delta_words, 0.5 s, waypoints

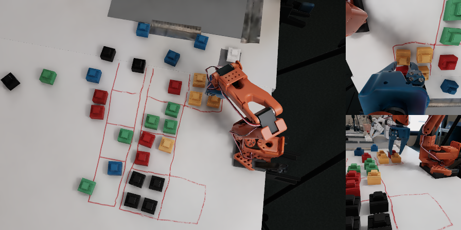R 107 858 314, 2 100 2, -98 1 22, 27. Camera 896, 0 96 29, 100 0 0

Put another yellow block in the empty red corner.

R left 3 tipnear 1 close 25
